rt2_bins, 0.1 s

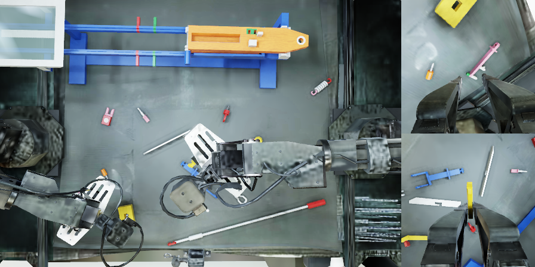R -36 -14 201, -9 36 -93, 75 63 17, 5. L -157 261 98, -19 19 -96, -81 52 27, 26. Camera 10 -13 839, 2 0 -100, 0 -100 0

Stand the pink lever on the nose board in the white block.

0 128 128 128 128 128 128 255 126 131 126 124 126 115 146
